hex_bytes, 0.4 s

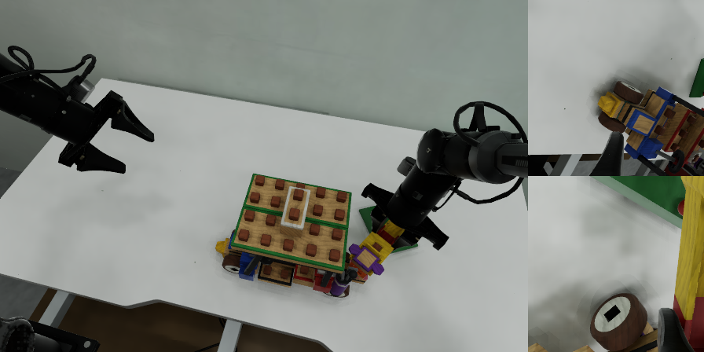R 219 543 246, -12 98 -13, 71 0 -71, 32. L -218 418 344, 64 77 6, 71 -62 33, 73. Camera 643, 0 82 57, 100 0 0

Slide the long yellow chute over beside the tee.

7FD8018027FF8157FC881800800800800800800440
